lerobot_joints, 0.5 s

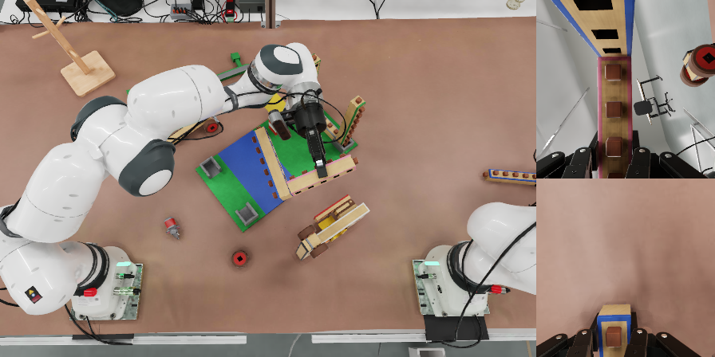R joints -45 16 -7 -145 11 160 37, 284 -891 15, -1 1 -100, -99 12 1, 32. L joints -51 53 2 -62 -75 61 -134, 187 -108 336, -99 -17 -5, 9 -27 -96, 32. Camera -87 15 1036, 35 1 -94, -1 -100 -1
{"right_j1.pos": -44.5, "right_j2.pos": 16.0, "right_j3.pos": -6.8, "right_j4.pos": -144.6, "right_j5.pos": 10.7, "right_j6.pos": 160.4, "right_j7.pos": 37.5, "right_grip.pos": 37, "left_j1.pos": -50.5, "left_j2.pos": 53.3, "left_j3.pos": 2.1, "left_j4.pos": -62.3, "left_j5.pos": -74.5, "left_j6.pos": 61.3, "left_j7.pos": -133.5, "left_grip.pos": 37}

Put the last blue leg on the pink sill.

{"right_j1.pos": -43.8, "right_j2.pos": 13.4, "right_j3.pos": -7.7, "right_j4.pos": -144.9, "right_j5.pos": 9.3, "right_j6.pos": 158.2, "right_j7.pos": 38.5, "right_grip.pos": 0, "left_j1.pos": -50.5, "left_j2.pos": 53.3, "left_j3.pos": 2.1, "left_j4.pos": -62.3, "left_j5.pos": -74.5, "left_j6.pos": 61.3, "left_j7.pos": -133.4, "left_grip.pos": 0}
